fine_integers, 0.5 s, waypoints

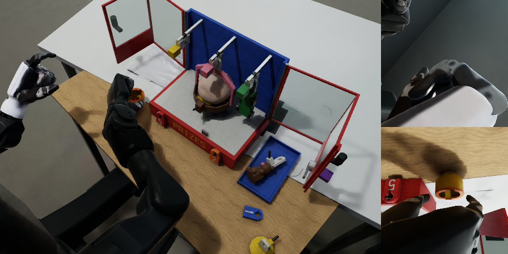R 482 192 54, 64 -1 -77, 2 100 0, 66, tips -23 94 167, -25 178 179, -27 98 112, -47 103 114, -63 103 107. L 318 253 247, 35 -75 55, 59 64 50, 65, tips 48 97 159, 49 182 162, 42 111 102, 62 113 95, 78 117 89. Camera 156 -340 821, 40 37 -84, 68 -74 0
48230,19160,5409,257,24474,-47,6560,-2261,9379,16724,-2505,17767,17902,-2702,9771,11202,-4650,10271,11358,-6345,10278,10730,31794,25336,24701,7700,6268,-4562,6516,4793,9657,15943,4891,18166,16190,4193,11081,10242,6169,11299,9516,7751,11734,8906

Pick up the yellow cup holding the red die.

49031,19289,3574,305,24447,11,7080,-2260,9457,16709,-2505,17730,17912,-2701,9771,11202,-4650,10271,11357,-6340,10280,10714,31797,25319,24696,7719,6269,-4558,7115,4796,9736,15939,4893,18148,16193,4193,11081,10242,6169,11299,9516,7751,11734,8905
